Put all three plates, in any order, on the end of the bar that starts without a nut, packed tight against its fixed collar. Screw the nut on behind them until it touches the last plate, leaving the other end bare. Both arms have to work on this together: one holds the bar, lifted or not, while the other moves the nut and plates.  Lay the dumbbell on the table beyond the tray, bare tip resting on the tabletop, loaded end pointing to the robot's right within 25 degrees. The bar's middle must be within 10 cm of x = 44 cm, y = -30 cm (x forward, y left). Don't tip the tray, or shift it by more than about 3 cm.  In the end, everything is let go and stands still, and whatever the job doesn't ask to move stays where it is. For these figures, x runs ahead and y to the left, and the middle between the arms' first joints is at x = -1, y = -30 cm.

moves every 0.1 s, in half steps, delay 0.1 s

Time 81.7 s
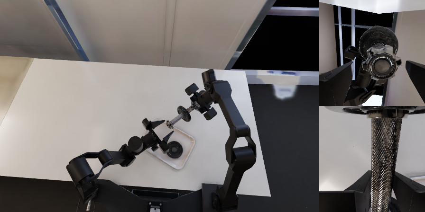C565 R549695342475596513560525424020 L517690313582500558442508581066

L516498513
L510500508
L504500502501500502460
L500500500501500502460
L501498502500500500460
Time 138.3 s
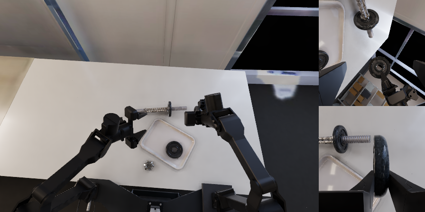C565 R552681323490589545599507507013 L489677313574546549506423564086

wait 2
L500504507498498501500
L500512522491494504500
L502524542481488511500
L502538559471482515500
L500554570467478518500
L496564576463476521500
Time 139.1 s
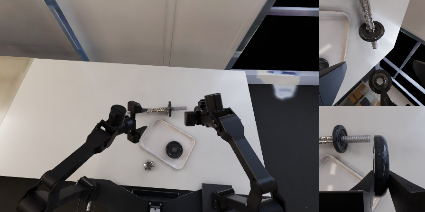C565 R552681323490589545599507507013 L489683322565559547506434575086

L494572575463474523500
L490576570466474524500
L486576561467476523500
L485568549472480519500
L488554535479484515500
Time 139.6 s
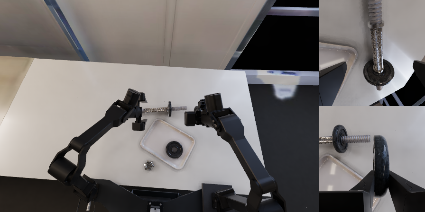C565 R552681323490589545599507507013 L486704339540585535498463593086

L492534520487490509500
L497512509495496503500
hold
hold
hold
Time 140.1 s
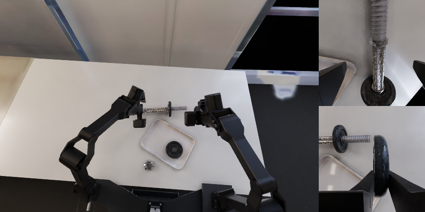C565 R552681323490589545599507507013 L485708341535588532495468595086

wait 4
L505510504500500500474
L510520508500500500474
L514524510500500500488
L512524511500500500510
L512524511
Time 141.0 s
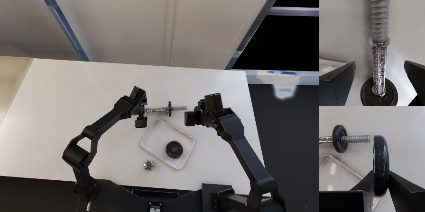C565 R552681323490589545599507507013 L487712343535588532496468595061

L511522509
L513522508
L507514507
L505512507500500500487
L505514507500500500487
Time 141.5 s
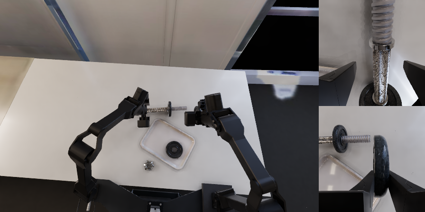C565 R552681323490589545599507507013 L489717345535588531496468595055

L506514508
L506514505
L503514505
L503510505
L503510505
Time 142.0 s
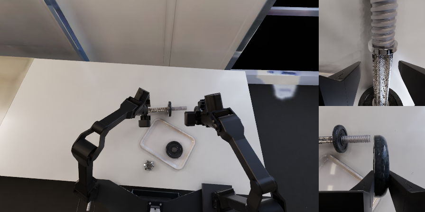C565 R552681323490589545599507507013 L490720346535588531496468595047

L505510504
L502510503
L504508502
L503508505
L502508506
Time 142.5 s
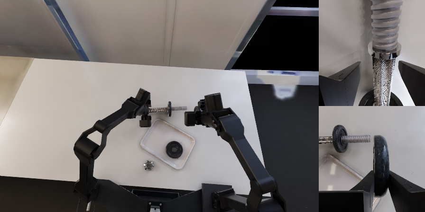C565 R552681323490589545599507507013 L491722347535588531496468595047

L502508503
L502506503
L502508503
L503510505
L503508505
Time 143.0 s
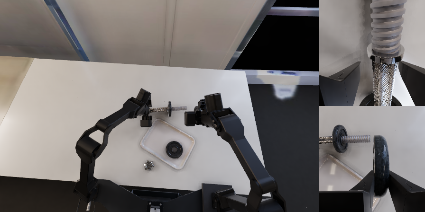C565 R552681323490589545599507507013 L492724348535588531496468595047

L501506502
L498502501501498502460
L498504501501498502460
L500502500500500500467
L499502498500500500481
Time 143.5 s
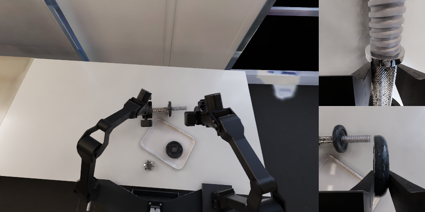C565 R552681323490589545599507507013 L492725348535588532496467594020

L500502500500500500481
L499502498498500501481
hold
hold
hold
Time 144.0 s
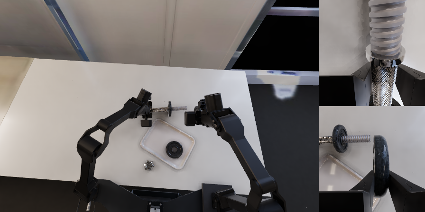C565 R552681323490589545599507507013 L492725348535588532496467594020

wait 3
R501504504499500498490
R499514520494502495490
R498528543490504490490
R498544560485506486490
R497558570483506483490
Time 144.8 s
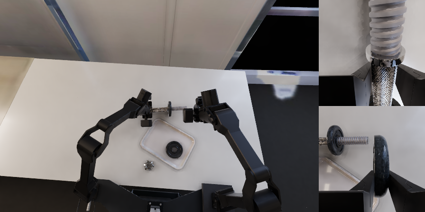C565 R552685329495591541600502506013 L492725348535588532496467594019

R496568571484508480490
R497574566485508481490
R499572554486506483490
R500562542488504486490
R500540524493502490490
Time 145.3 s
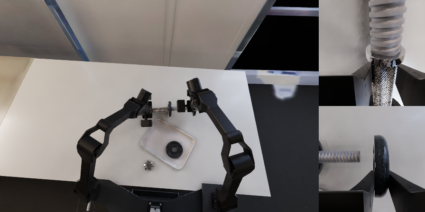C565 R551702344511595528599488502013 L492725348535588532496467594019

R500518510
R499504503
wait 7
R497500499
R494502502
R493504500
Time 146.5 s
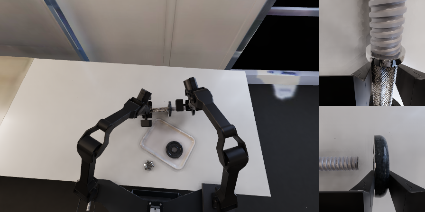C565 R551706346515596526599485501013 L492725348535588532496467594019

R491506501500498500490
R491506501
R492506503
R494504502
R494504502501498497490
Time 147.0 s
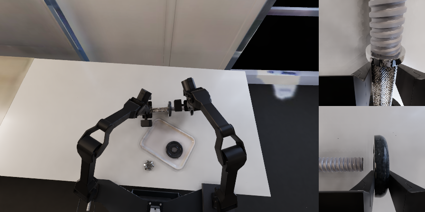C565 R549707347514596526599485502013 L492725348535588532496467594019

R493506500
R491504501
R491504501
R491504504
R492506503
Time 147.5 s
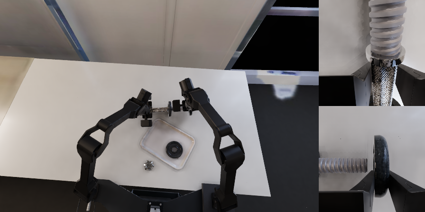C565 R547708347515595526599483503013 L492725348535588532496467594019

R494502502
R494504499
R492502498
R488502501
R488502501
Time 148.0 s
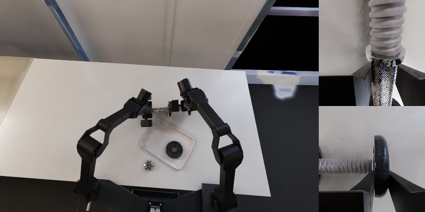C565 R546709347515595526599483503013 L492725348535588532496467594019

R493502500
R493500500
R493502500
R490502500
R489502498
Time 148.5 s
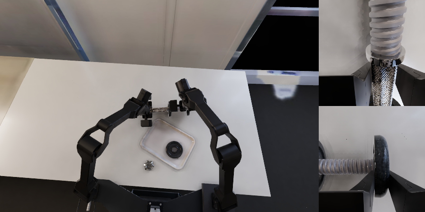C565 R544709347516595526598483503013 L492725348535588532496467594019

R490500500
R488500501
R490502500
R491502501
R490502500
